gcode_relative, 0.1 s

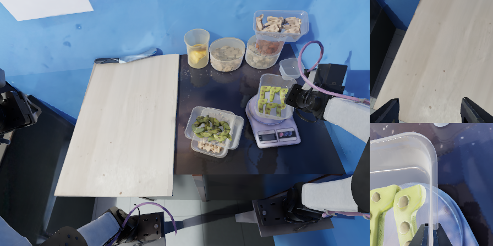R 352 -355 94, 64 -9 -76, -43 -86 -26, 3. L 258 379 358, 54 14 -83, 24 -97 -1, 45. Camera -2 1 703, 46 5 -89, -11 -99 -11

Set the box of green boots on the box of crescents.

T1 G91 G1 X0.7 Y-0.2 Z1.1 A0.0 B-0.3 C0.0 S0.0
T2 G91 G1 X0.0 Y0.0 Z0.0 A0.0 B0.0 C0.0 S44.8
